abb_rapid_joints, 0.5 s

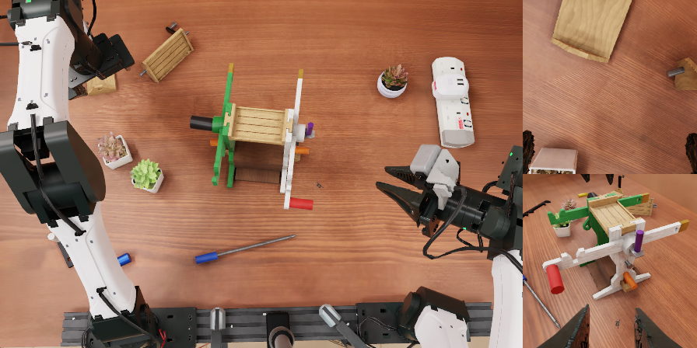R joints -21 53 46 -59 -63 -64, 213 -172 237, 50 76 -41, 84 -54 1, 26. L joints 9 131 121 -72 2 -20, 473 325 112, 14 0 -99, 49 -87 7, 89. Camera 27 19 880, 30 0 -95, -3 -100 -1
T_ROB_R: MoveAbsJ [-20.9,53.0,46.3,-59.1,-63.3,-63.8], vmax, fine, tool0;
T_ROB_R: g_MoveTo 26.4;
T_ROB_L: MoveAbsJ [8.7,130.8,121.5,-72.5,1.6,-20.0], vmax, fine, tool0;
T_ROB_L: g_MoveTo 89.0;

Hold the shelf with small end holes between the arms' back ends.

T_ROB_R: MoveAbsJ [-20.9,53.0,46.3,-59.2,-63.4,-63.8], vmax, fine, tool0;
T_ROB_L: MoveAbsJ [12.3,138.5,123.4,-63.7,0.9,-1.0], vmax, fine, tool0;
T_ROB_L: g_MoveTo 89.5;
